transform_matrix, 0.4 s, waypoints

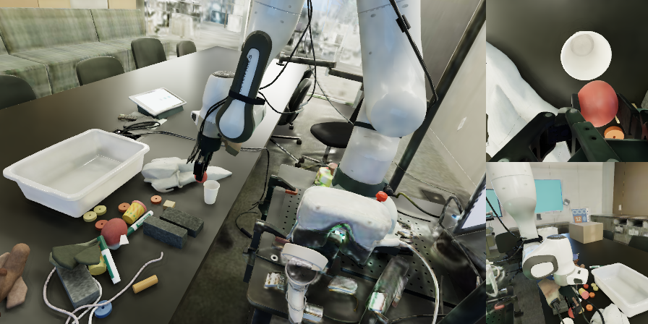R 450 -38 113, 13 1 -99, -9 100 -1, 38. Camera 181 675 644, 16 -84 -52, -95 -28 16
matrix: -0.987 -0.087 0.132 0.450 -0.087 0.996 0.005 -0.038 -0.132 -0.006 -0.991 0.113; gripper: 0.038

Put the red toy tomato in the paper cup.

matrix: -0.985 -0.105 0.138 0.425 -0.104 0.994 0.017 -0.046 -0.139 0.002 -0.990 0.121; gripper: 0.000
